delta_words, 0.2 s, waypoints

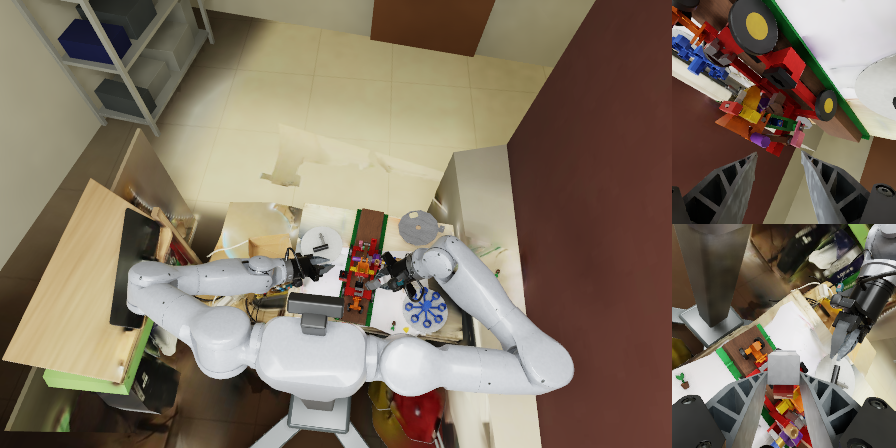R 147 1087 397, -57 82 3, -58 -42 70, 22. L 4 1217 516, 86 40 32, -49 44 75, 35. Camera 1355, 2 88 48, 100 -2 0

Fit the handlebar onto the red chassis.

R left 3 down 2 near 2 ccw 3 tipright 2 close 22 L left 10 down 8 away 12 tipaway 1 cw 1 tipleft 3 close 1
